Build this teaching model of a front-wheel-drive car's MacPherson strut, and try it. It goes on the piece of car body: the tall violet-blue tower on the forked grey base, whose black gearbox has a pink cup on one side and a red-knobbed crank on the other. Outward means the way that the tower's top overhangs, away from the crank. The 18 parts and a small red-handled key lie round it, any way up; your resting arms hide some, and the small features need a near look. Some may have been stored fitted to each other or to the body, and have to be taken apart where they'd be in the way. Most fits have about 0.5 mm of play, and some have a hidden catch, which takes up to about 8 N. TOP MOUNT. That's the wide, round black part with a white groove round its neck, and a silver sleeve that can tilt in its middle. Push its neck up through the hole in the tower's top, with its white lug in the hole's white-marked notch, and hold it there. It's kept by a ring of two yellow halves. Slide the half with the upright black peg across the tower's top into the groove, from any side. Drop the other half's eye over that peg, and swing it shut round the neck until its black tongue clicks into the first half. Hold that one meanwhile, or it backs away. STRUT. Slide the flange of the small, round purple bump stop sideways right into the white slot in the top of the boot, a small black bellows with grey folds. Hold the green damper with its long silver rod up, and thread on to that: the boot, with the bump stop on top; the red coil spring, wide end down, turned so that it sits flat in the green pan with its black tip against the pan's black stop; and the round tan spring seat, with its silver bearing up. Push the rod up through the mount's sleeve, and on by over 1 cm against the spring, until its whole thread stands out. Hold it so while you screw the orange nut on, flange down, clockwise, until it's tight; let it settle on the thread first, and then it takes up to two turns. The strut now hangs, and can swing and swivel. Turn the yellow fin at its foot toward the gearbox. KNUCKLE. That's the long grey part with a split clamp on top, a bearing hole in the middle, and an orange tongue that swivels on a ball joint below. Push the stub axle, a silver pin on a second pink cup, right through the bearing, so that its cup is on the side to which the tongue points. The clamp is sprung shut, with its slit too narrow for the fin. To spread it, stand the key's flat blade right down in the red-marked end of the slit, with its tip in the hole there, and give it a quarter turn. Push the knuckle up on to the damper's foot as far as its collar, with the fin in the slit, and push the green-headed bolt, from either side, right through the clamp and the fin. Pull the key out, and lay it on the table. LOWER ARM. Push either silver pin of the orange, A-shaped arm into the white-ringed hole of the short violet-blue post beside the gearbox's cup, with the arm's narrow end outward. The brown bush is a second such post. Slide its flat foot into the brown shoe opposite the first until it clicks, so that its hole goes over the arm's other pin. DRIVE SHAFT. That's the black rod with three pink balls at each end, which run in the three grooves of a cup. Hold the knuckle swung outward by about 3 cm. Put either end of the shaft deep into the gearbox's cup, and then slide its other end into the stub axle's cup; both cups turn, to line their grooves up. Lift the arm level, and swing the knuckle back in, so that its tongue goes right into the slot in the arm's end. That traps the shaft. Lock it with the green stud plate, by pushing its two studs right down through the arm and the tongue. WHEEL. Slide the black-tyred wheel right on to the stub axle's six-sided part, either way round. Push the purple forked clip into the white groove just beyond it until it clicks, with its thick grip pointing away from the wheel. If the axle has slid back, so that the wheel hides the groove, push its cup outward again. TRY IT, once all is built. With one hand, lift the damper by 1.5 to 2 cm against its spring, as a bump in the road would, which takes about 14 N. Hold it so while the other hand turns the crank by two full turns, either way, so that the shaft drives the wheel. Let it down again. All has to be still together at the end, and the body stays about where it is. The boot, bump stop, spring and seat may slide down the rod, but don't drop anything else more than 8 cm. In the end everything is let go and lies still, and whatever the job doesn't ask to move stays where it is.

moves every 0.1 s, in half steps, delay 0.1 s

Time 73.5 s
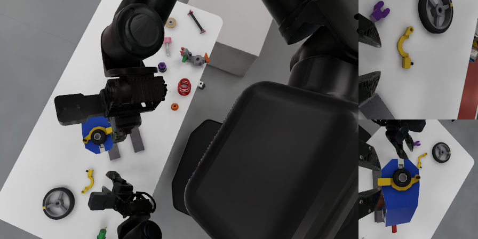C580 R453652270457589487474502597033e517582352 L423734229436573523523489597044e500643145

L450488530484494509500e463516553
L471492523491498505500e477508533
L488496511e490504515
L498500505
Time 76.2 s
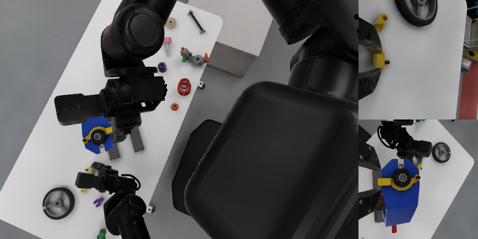C580 R453652270457589487474502597033e517582352 L407739236430570514519499598030e491649163

L503504496499500498475
L503504496499500498475
L503504496499500498475
L503504496
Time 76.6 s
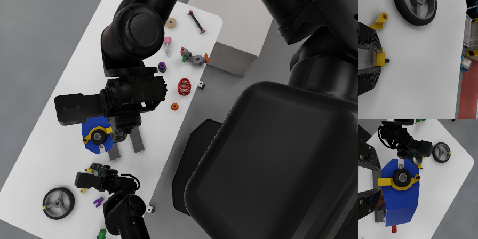C580 R453652270457589487474502597033e517582352 L406739236431570514519499598025e490648163

L503504496
L503504496
L503504496
L503504496
L503504496
L503504496
L503504496
L503504496
L503504496
L503504496
L503504496
L503504496
L503488496
L503470496
L499434503501504502490
L493402508502510503490
L492380511503520505490
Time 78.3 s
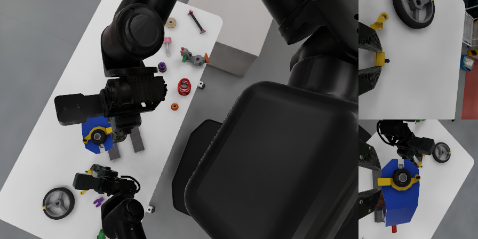C580 R453652270457589487474502597033e517582352 L409733235433572514521500598025e489646157

L495372512505526504490
L498368513503530505490
L502366515503532505490
L512372518503536505490
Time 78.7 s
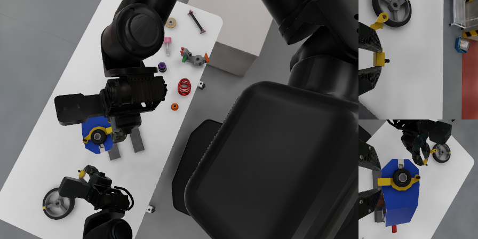C580 R453652270457589487474502597033e517582352 L411710236437573528540500592025e484634144

L515378519504538507490
L523392521503538505490
L525398520503538505490
L529402523503538505490
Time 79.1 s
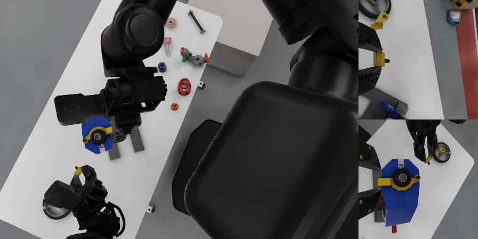C580 R453652270457589487474502597033e517582352 L418690239447572545564498577025e479620134

L530404520501538506490
L531406522503538505490
L529406523503538505490
L529406523503538505490
